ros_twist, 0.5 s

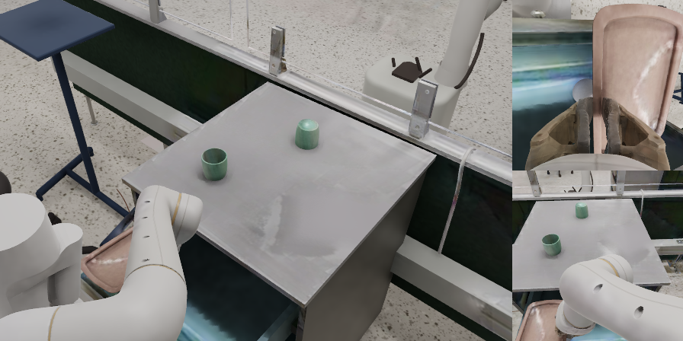R 274 87 -44, -7 36 -93, 3 93 36, 9. Camera -105 -574 914, 56 49 -67, 66 -75 0

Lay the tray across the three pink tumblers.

twist: {linear: {x: 0.103, y: 0.007, z: -0.147}, angular: {x: 0.04, y: -0.17, z: 0.03}}
gripper: {position: 0.000}
